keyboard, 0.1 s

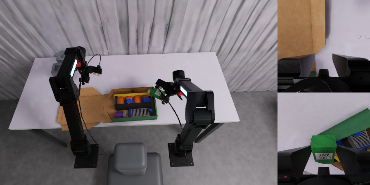R 140 889 495, -38 89 25, -54 1 -84, 52. L -345 863 600, 0 100 1, -6 -1 100, 40. Camera 1004, -1 87 50, 100 2 0

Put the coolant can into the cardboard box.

R> a11 s9 q3 x41
